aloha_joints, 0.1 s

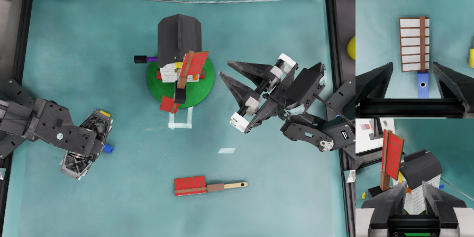R joints 18 -8 52 -109 61 136, 50 -94 233, 62 78 -9, 78 -62 -1, 21. L joints -16 6 39 1 59 -171, -68 221 26, 10 24 -97, 90 -44 -2, 56. Camera -165 -11 786, 22 2 -98, 1 -100 -2
[-0.280, 0.105, 0.675, 0.024, 1.031, -2.981, 0.83, 0.310, -0.147, 0.905, -1.897, 1.070, 2.371, 0.31]

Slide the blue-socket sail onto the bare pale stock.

[-0.262, 0.121, 0.688, 0.019, 0.998, -2.973, 0.83, 0.310, -0.147, 0.905, -1.897, 1.070, 2.371, 0.31]
